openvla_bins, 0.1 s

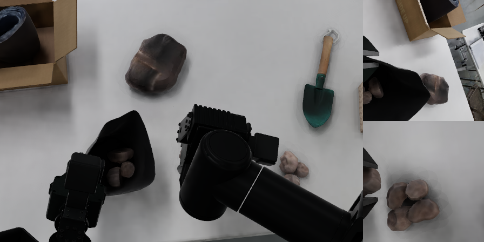R 11 69 1011, -22 27 94, -14 94 -31, 39. L -168 75 900, -3 -52 85, 96 22 17, 9. Camera 1031, 0 -31 -95

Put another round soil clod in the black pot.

127 125 113 134 123 117 0 128 128 128 128 128 128 0
